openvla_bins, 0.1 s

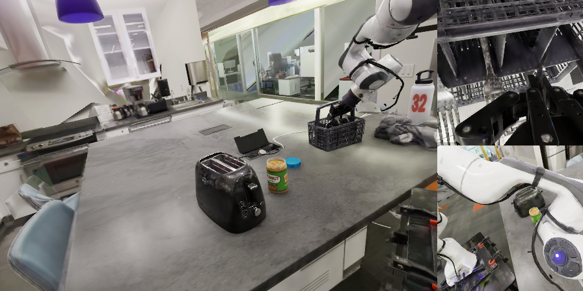R 549 -137 1123, -34 54 77, -91 2 -42, 8. Camera 502, -15 -92 -36

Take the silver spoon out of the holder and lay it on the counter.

131 125 116 132 127 130 0
